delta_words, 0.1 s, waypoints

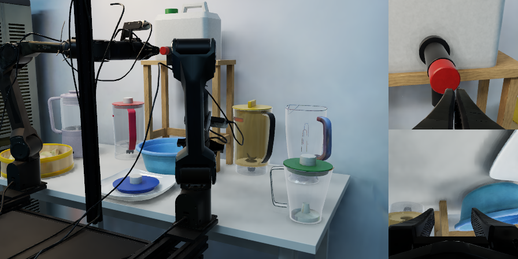R 19 321 1234, 5 70 72, -98 -11 18, 55. L -129 -16 1343, 66 0 75, 75 0 -66, 0. Camera 421, 0 18 98, 100 1 0

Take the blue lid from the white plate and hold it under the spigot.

R left 30 down 10 tipaway 1 ccw 2 tipright 1 open 7 L right 1 tipaway 0
